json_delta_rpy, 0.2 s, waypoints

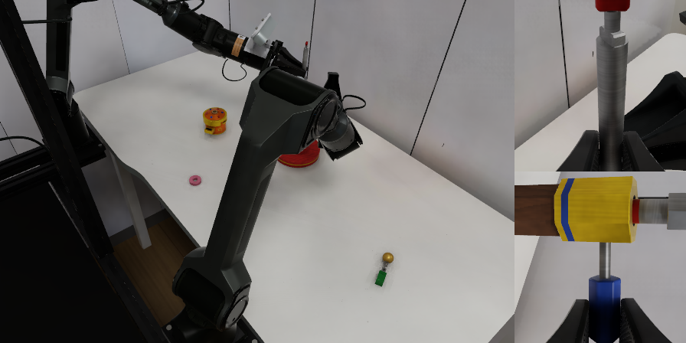R 471 -59 172, 59 76 -28, 23 17 96, 13. L 444 -8 235, 58 -77 -26, -79 -61 1, 10. Camera -134 -582 702, 45 57 -69, 78 -62 0

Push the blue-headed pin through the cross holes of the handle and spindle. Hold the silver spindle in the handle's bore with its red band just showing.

{"right": {"position": {"x": -4.9, "y": 7.2, "z": 0.1}, "rotation": {"roll": 0.1, "pitch": 0.0, "yaw": 1.1}, "grip": 0.00}, "left": {"rotation": {"roll": 0.1, "pitch": 0.0, "yaw": -0.2}, "grip": 0.00}}
